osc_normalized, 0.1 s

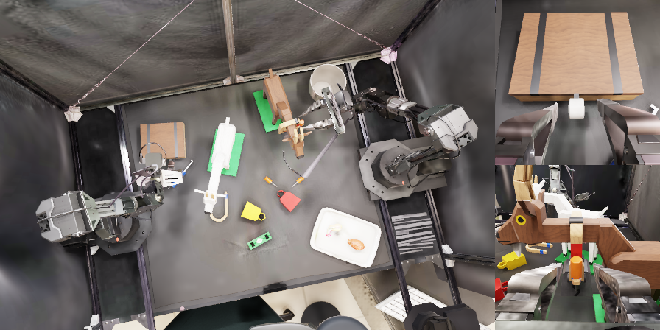R 191 -187 177, -11 98 -17, 99 11 0, 35. L 173 298 33, 64 -9 -76, -14 -99 0, 42. Camera -89 61 1346, 15 -4 -99, -19 -98 1

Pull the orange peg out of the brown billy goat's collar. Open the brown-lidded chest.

[0.000, 0.000, 0.000, 0.000, 0.000, 0.000, 0.02, 0.000, 0.000, 0.000, 0.000, 0.000, 0.000, -0.16]
